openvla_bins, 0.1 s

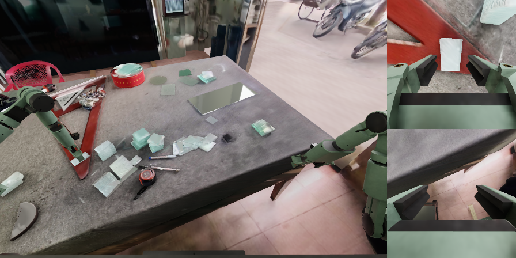R 459 152 696, 0 51 86, 100 1 -1, 75. L -546 124 788, -1 72 70, 80 42 -43, 54. Base. Camera 679, 0 -71 -70

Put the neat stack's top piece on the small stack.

128 128 128 128 128 128 255 127 130 131 128 129 129 187 128 128 128
